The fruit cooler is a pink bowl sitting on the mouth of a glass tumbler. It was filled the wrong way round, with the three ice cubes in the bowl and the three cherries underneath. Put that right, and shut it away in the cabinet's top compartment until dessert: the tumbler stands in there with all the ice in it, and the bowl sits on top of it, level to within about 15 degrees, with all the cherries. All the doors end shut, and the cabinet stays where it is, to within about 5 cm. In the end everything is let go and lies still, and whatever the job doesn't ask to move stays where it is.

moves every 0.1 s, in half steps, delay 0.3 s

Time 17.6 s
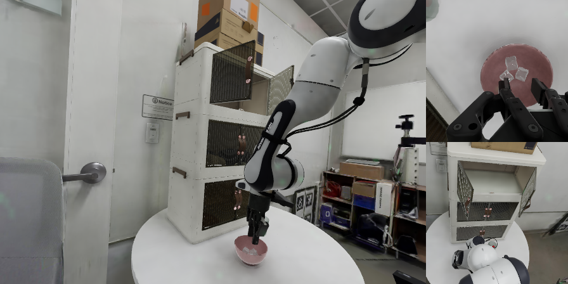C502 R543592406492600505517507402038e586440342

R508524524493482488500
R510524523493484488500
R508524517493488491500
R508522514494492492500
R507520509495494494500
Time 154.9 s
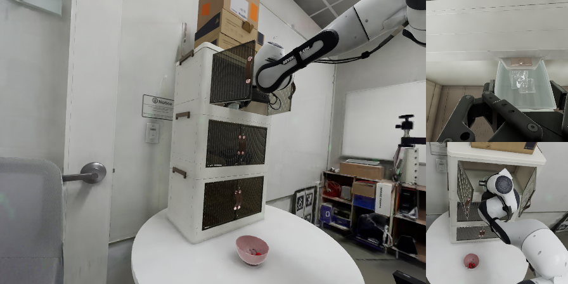C502 R521465474462563568413501450076e622422345

R503502513501500504513
R504502512501500504513
R504506512500500503507
R503508508
R501508504
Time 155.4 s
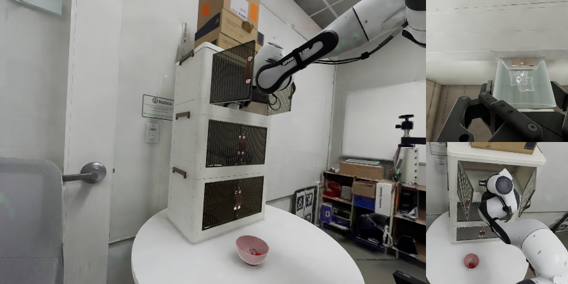C502 R520465475461562568414501450086e622422345

R500504503
hold
hold
hold
hold
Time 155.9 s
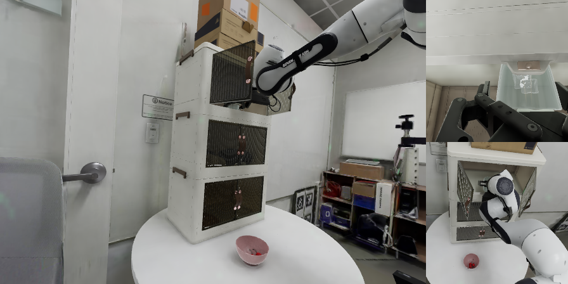C502 R521466476461561568413500450089e622422346

hold
hold
hold
hold
hold
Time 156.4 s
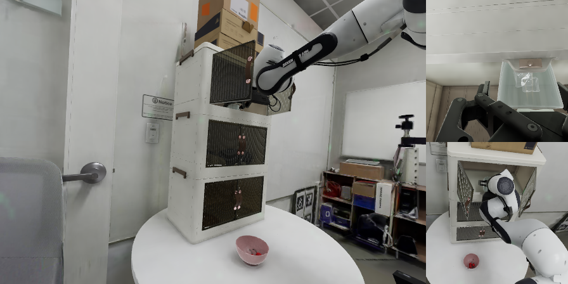C502 R521466476460561568413499450089e622422346

hold
R503498498
R505494493
R511484481
R518476471
R530462451
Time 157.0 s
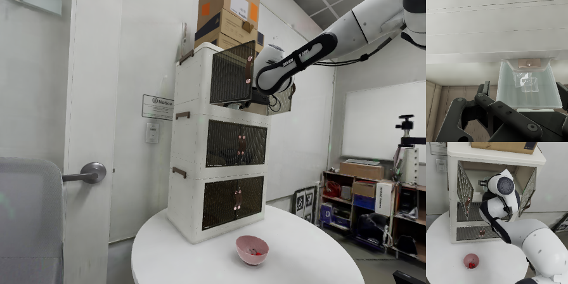C502 R521466476460561568414499450089e622422346

R544452433
R552454411
R560460398501504494500
R558474402501504492500
R560486398501504492500
